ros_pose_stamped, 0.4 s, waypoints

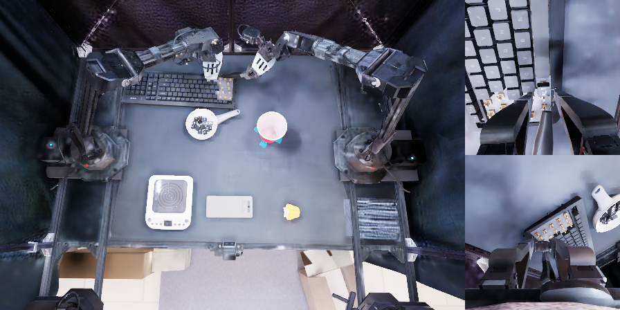R 280 -62 97, -4 54 -84, -81 47 34, 23. L 304 61 44, -1 2 -100, 100 -5 -1, 23. Camera -254 -15 1004, 25 1 -97, 1 -100 -1
right_pose: {position: {x: 0.2800, y: -0.0623, z: 0.0975}, orientation: {x: -0.445, y: 0.850, z: 0.258, w: 0.114}}
right_gripper: {position: 0.0230}
left_pose: {position: {x: 0.3044, y: 0.0608, z: 0.0442}, orientation: {x: -0.723, y: -0.690, z: -0.004, w: 0.008}}
left_gripper: {position: 0.0226}

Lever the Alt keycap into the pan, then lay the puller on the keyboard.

right_pose: {position: {x: 0.2799, y: -0.0624, z: 0.0972}, orientation: {x: -0.445, y: 0.850, z: 0.258, w: 0.115}}
right_gripper: {position: 0.0000}
left_pose: {position: {x: 0.3046, y: 0.0617, z: 0.0403}, orientation: {x: -0.723, y: -0.691, z: -0.004, w: 0.010}}
left_gripper: {position: 0.0234}
